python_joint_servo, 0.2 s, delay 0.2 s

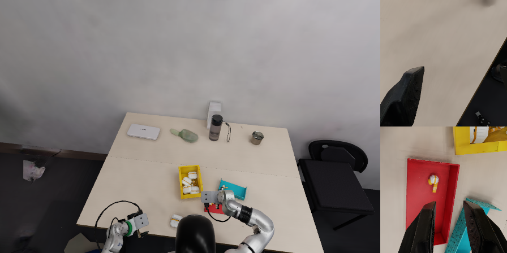R joints -79 -63 58 -26 11 62 59, 306 -107 101, 31 21 -93, 95 3 32, 27. L joints 27 63 33 -33 -19 21 -60, 187 221 68, 40 -49 -78, -89 -41 -20, 73. Camera -85 33 1073, 66 -1 -75, 3 -100 3
right.servo_j([-1.381, -1.096, 1.012, -0.455, 0.188, 1.076, 1.032])
right.gripper.move(0.027)
left.servo_j([0.478, 1.094, 0.575, -0.572, -0.328, 0.363, -1.050])
left.gripper.move(0.073)

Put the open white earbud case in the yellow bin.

right.servo_j([-0.909, -1.585, 0.643, -0.587, 0.473, 0.567, 0.875])
right.gripper.move(0.026)
left.servo_j([0.239, 1.351, 0.338, -0.700, -0.387, 0.586, -1.000])
left.gripper.move(0.068)
